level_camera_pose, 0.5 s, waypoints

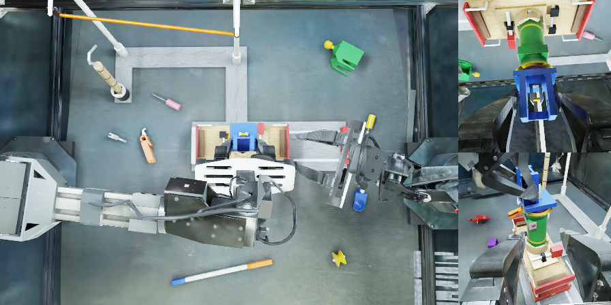R 104 660 60, -93 22 28, 28 -3 96, 38. L 13 642 70, 0 86 51, -100 -1 0, 36. Camera 857, -2 100 8, 100 2 0
R526665265407522528528497596038 L503660268500586551400499500036

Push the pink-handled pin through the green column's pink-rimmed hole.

R527663263406524524524499597038 L503659267500586551400499500047
